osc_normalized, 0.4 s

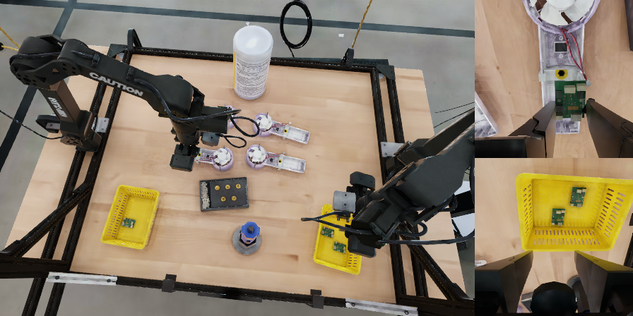R -184 -259 117, -6 21 -98, -99 13 9, 48. L -16 138 77, 0 1 -100, -100 8 0, 22. Camera -317 -8 790, 37 2 -93, 9 -100 1

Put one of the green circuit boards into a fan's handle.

[-0.103, -0.156, -0.195, -0.270, -0.103, -0.088, -0.11, 0.003, 0.000, -0.006, 0.007, 0.009, 0.009, 0.72]
